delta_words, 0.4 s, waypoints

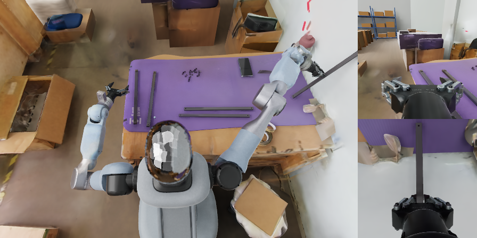R 823 863 737, 87 49 4, -4 0 100, 21. L -390 992 787, 22 30 93, 97 0 -23, 103. Camera 1111, -1 89 46, 100 1 0

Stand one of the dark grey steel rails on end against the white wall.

R down 9 tipaway 0 close 21
